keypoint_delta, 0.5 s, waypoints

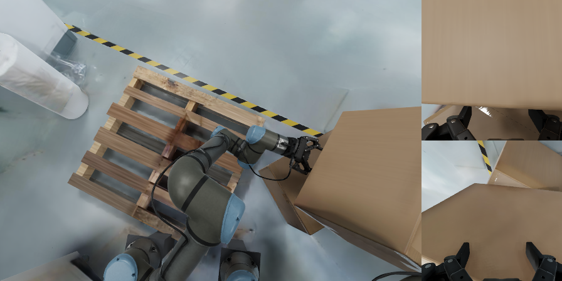R 770 817 -102, -49 55 68, -63 31 -71, 88. L 398 944 123, 91 24 -33, -37 11 -92, 88. Camera 1326, -5 97 22, 100 6 0

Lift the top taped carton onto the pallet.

R500496501500500500500499500 L502494499498501500500498498
